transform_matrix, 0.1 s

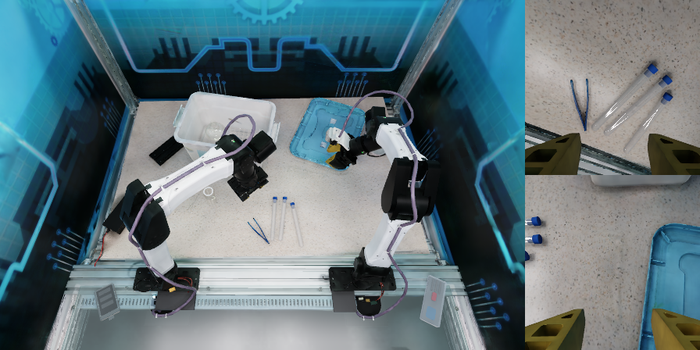R 383 -226 132, 15 68 -72, 98 -20 1, 40. L 234 35 164, 7 -14 -99, 60 -78 15, 41. Camera -165 2 959, 50 0 -87, 0 -100 0
right matrix: 0.143 0.979 0.145 0.383 0.706 -0.204 0.678 -0.226 0.694 0.006 -0.720 0.132; gripper: 0.040
left matrix: 0.796 0.601 0.066 0.234 0.604 -0.785 -0.139 0.035 -0.031 0.151 -0.988 0.164; gripper: 0.041

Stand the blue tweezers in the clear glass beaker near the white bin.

right matrix: 0.143 0.979 0.145 0.383 0.706 -0.204 0.678 -0.226 0.694 0.006 -0.720 0.133
left matrix: 0.793 0.607 0.053 0.217 0.607 -0.780 -0.150 0.031 -0.050 0.151 -0.987 0.152; gripper: 0.040
